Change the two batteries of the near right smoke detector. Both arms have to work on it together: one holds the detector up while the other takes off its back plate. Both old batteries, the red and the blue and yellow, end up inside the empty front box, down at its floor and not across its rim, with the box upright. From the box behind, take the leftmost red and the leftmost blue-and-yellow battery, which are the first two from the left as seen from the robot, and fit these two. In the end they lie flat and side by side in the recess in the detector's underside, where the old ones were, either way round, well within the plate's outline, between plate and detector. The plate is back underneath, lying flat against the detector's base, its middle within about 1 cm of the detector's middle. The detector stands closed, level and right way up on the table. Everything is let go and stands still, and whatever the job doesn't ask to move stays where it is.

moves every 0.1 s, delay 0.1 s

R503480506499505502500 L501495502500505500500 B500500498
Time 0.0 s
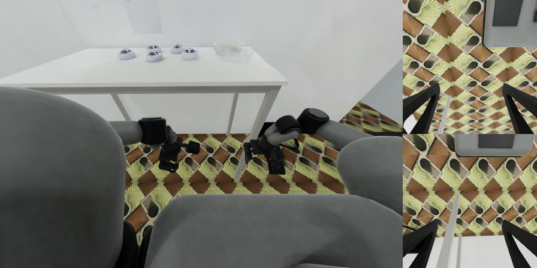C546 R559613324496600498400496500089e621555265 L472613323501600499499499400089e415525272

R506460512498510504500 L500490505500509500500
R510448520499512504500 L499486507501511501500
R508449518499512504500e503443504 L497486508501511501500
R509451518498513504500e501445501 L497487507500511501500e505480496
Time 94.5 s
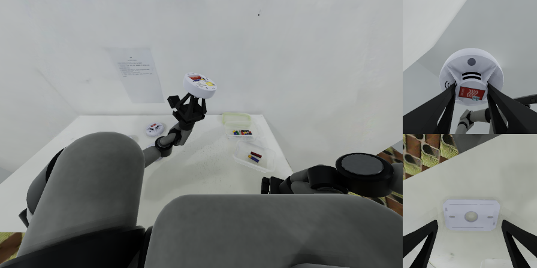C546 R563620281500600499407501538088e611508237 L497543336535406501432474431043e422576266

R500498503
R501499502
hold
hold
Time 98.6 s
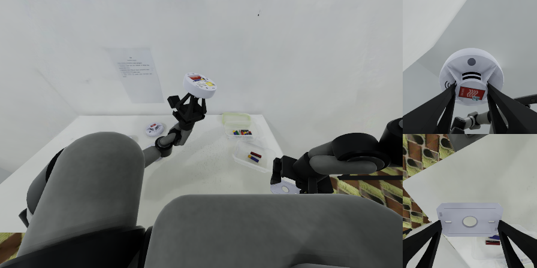C546 R562593286496600498410497543077e608505221 L497543336535406501432474431043e422576266

R493440520499503504490
R494440522499503504490
R494440522499503504490
R492440522499502504490
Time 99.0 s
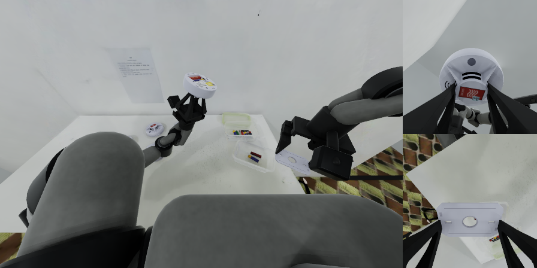C546 R559568295489599498413491549077e608502221 L497543336535406501432474431043e422576266

R491440523498502504490
R483443526498503504490
R476446528499504504490
R466457528499503504490
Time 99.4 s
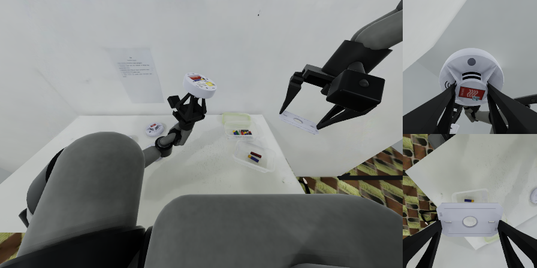C546 R554544306482598498417486554077e608498230 L497543336535406501432474431043e422576266

R461466528499503504490
R454478526497502504490
R450483526498502504490e483488545
R447489526499501504490e480489545
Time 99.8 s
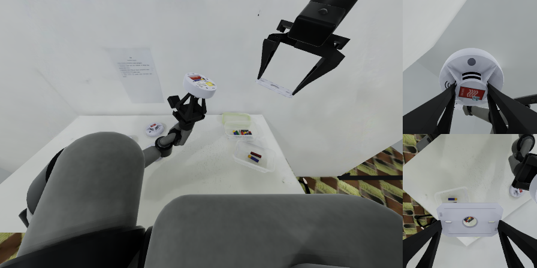C546 R539531318476597498422482560077e606494247 L497543336535406501432474431043e422576266

R445491525499501504490
R444492525499502504490
R444492525499502505490
R449498521499501504490
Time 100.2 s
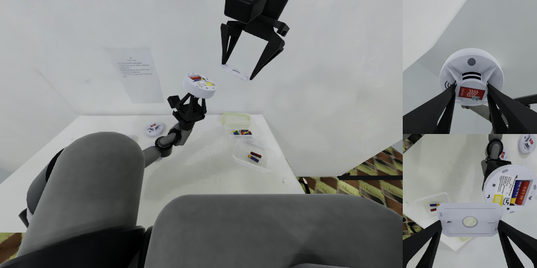C546 R518527330470596499426478563077e597492265 L497543336535406501432474431043e422576266

R454502519499501504490
R471512511
R484517503
R494515500
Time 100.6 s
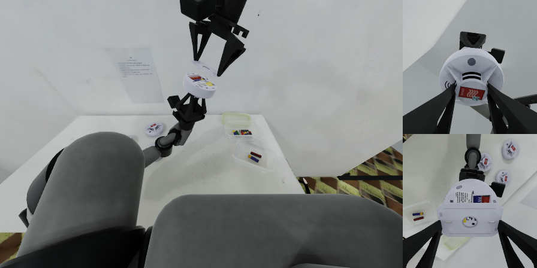C546 R503529336466594500428474564077e589492276 L497543336535406501432474431043e422576266

R497513498
R498506499
R498503498
R499503498
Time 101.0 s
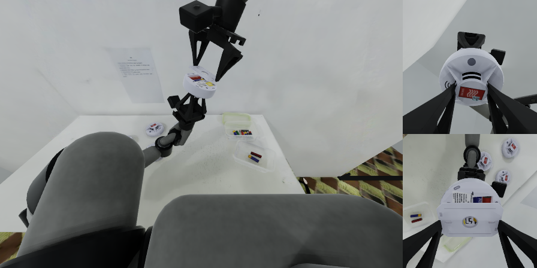C546 R503532337465594500429474565077e589492277 L497543336535406501432474431043e422576266

R499503499
R499502499
R499502499
R500502499
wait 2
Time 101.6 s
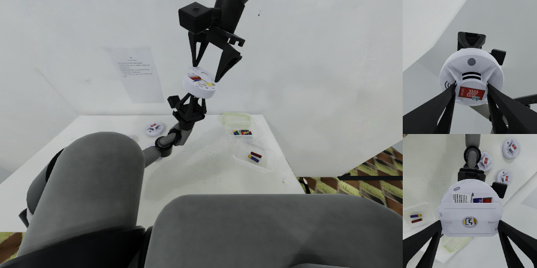C546 R502532337466594499428474565077e589493277 L497543336535406501432474431043e422576266

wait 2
R499502499
R499504499
R499504500
R499504501
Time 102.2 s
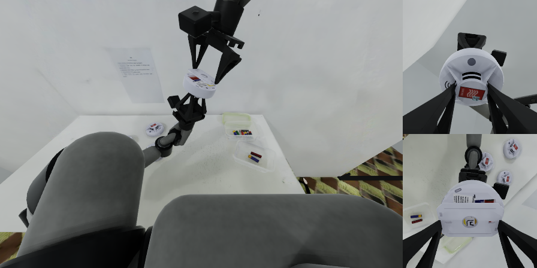C546 R502533336466594499428475565077e589493277 L497543336535406501432474431043e422576266

R499502501
hold
hold
hold
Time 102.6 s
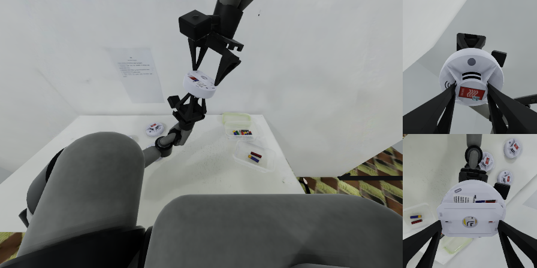C546 R502534336466594499428475565077e589493277 L497543336535406501432474431043e422576266

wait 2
R499500500
R498501500
R497505500
R497508500
R496511499
R495515498
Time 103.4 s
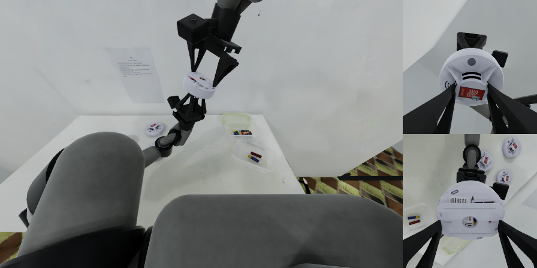C546 R501536337465594500429473565077e589493278 L497543336535406501432474431043e422576266

R496512497 L500498499
R497507496 L500497499
R498505496 L500496499
R498505496 L501496499
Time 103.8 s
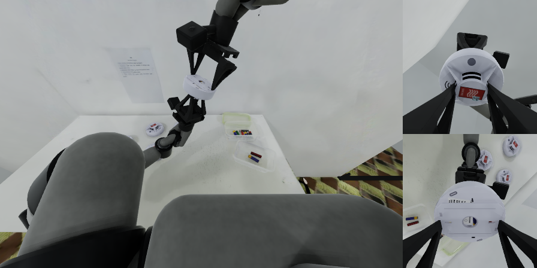C546 R500538337465594501429473565077e588494279 L497544336535406502433473431043e422576266

R498505496 L501496499
R498505496 L500496499
R498505497 L500496499
R498505496 L501496499
R498505497 L501497499
R498505497 L500497499
R498505496 L500497499
R498505496 L501497499
R498505497 L501497499
R498505497 L500497499
R500498497 L500497499
R503492497 L501497499
R502492498 L501497499
R501495499
R500497499
R500497499 L499502501
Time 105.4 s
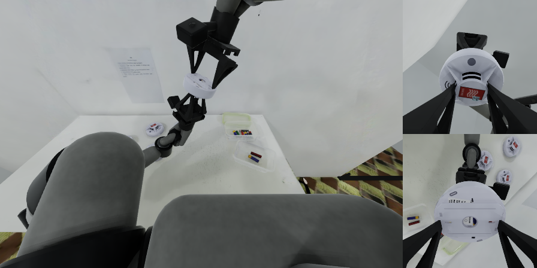C546 R501537337466594501429474565077e589494278 L497543336535406501432474431043e422576266

R500497499
R500497499
R500498499
R500497500
R501497500
R500498498
R500498498
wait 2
R500499500500500499514
R500499500500500499513
